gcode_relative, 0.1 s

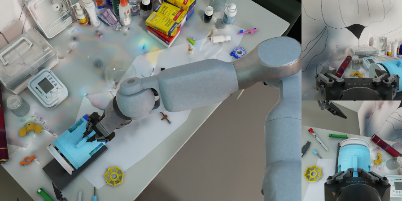R 474 15 184, 23 53 -82, 93 12 34, 12. L 427 213 205, 96 -16 -22, -17 -99 -1, 102. Camera 126 24 1280, 28 -21 -94, -59 -81 0

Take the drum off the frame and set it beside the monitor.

T1 G91 G1 X0.2 Y-0.4 Z0.6 A0.0 B0.0 C0.0 S0.0
